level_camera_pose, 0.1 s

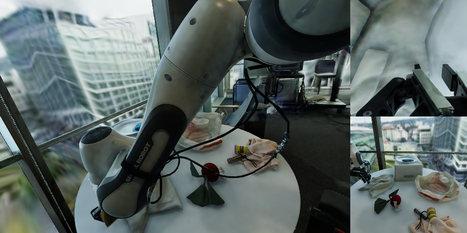R -259 466 362, -17 97 16, -68 0 -73, 36. Camera 489, -4 34 94, 99 12 0
R435616341483597516432500427036

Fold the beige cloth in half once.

R435619341483597517431500427000
